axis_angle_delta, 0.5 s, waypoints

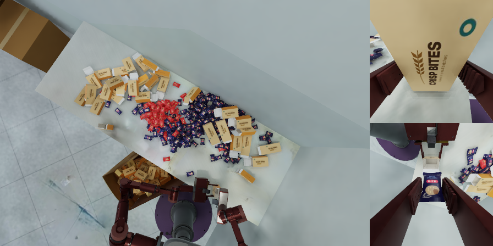R 326 -120 294, 2 -17 -99, 99 17 -1, 29. L 322 -119 74, 16 -95 -27, -99 -17 0, 67. Camera 585 188 1441, 10 3 -99, 29 -96 0

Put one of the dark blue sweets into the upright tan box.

right position: 0.0 0.0 0.0; rotation: 0.30 -0.69 0.66 0.1; gripper: 2.4
left position: 0.0 0.1 -0.6; rotation: 0.94 0.33 0.06 0.4; gripper: 6.4
